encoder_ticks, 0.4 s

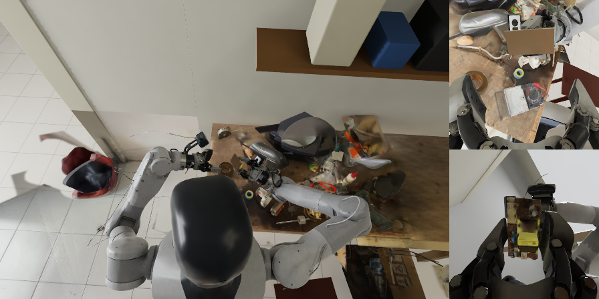R joints 14 -30 -55 -108 133 -27 53, 426 -104 282, 42 87 27, -50 47 -72, 41. L joints 59 -68 -67 -111 11 -10 -70, 410 -16 312, 19 -91 -38, -86 -34 38, 108. Camera -96 -34 1243, 52 -1 -85, 0 -100 1
2211,1710,1425,820,3563,1735,2646,41,2718,1279,1285,780,2177,1931,1255,108

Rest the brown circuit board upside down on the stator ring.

2138,1676,1465,842,3608,1688,2696,0,2692,1281,1332,798,2178,1940,1287,107
